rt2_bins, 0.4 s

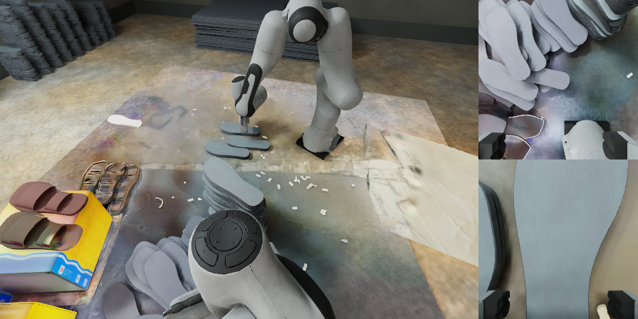R 387 -486 37, -17 -3 -99, 14 -99 0, 77. L 201 386 342, -1 3 -100, -79 -61 -1, 78. Camera 169 457 832, 18 -64 -74, -96 -27 0

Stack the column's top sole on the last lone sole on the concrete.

0 130 151 206 128 128 128 1 128 128 128 128 128 128 0
